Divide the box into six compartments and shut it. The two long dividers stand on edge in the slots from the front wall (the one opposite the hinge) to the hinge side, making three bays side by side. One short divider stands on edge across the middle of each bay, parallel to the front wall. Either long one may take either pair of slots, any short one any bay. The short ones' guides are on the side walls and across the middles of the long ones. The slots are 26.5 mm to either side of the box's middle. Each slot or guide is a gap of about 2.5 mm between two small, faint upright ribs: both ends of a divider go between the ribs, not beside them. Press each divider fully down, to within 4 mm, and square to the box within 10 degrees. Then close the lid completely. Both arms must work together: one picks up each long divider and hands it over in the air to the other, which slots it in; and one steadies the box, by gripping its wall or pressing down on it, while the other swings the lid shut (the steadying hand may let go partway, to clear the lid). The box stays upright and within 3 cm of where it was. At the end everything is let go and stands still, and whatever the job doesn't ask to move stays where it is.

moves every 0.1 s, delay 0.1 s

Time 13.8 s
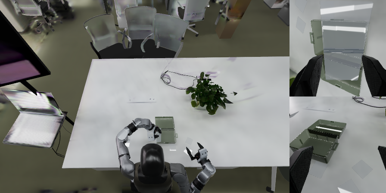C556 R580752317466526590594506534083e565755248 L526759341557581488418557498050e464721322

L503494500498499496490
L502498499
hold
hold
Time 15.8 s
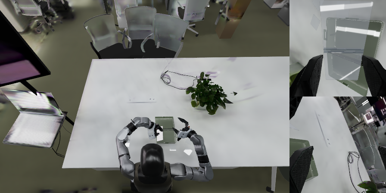C556 R548730349432519570525416548083e589734274 L527758340560579488420560497050e464722322

R463494491517477483500e506462517
R471498486514479485500e502462513
R478501483511481486500e500463510
R485501481508483488500e497465507
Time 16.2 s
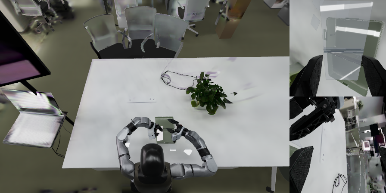C556 R536730345419525553494407535083e591720279 L527758340560579488420560497050e464722322

R491501481506484490500e495468504
R497500482504487492500e494471502
R502500483503490493500e494474499
R505500485501492494500e494478498
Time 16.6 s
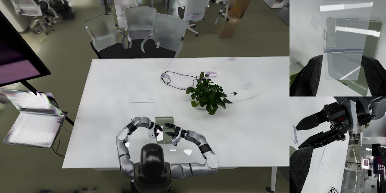C556 R533732337414533539477407529083e589709280 L527758340560579487420560497050e464722322

R505496488502494496500e494482498
R505495492501497497500e495487498
R505500496e497491498
R503497500e499497500
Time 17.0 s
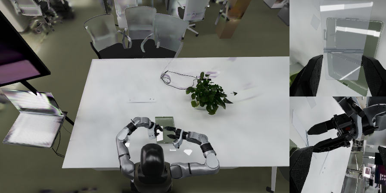C556 R534732333414537534471408527083e588704280 L527758340560579487420560497050e464722322

R502496502
R501495503
R501495503
R501494503
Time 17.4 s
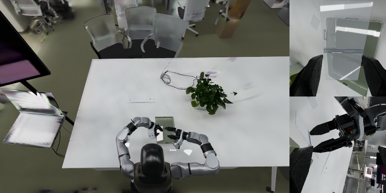C556 R535732333414538533471409528083e587703279 L527758340560579487420560497050e464722322

R501495503
R501496503
R500497502
R500498501
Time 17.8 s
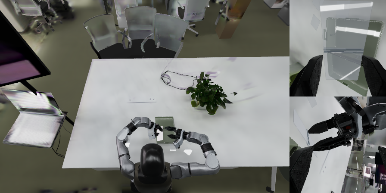C556 R535731334414537534471408526083e587703279 L527758340560579487420560497050e464722322

hold
R500501500e501502501
R500503499500499499500e501503501
R501509499499499497500e502504501
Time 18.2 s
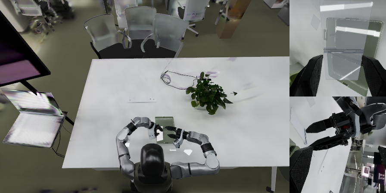C556 R535730334414536535471407525083e587704280 L527758340560579487420560497050e464722322

R502515498499498495500e502505502
R502517498500498494500e502504502
R502519497500497492500e501504502
R501520497501497491500e501503503
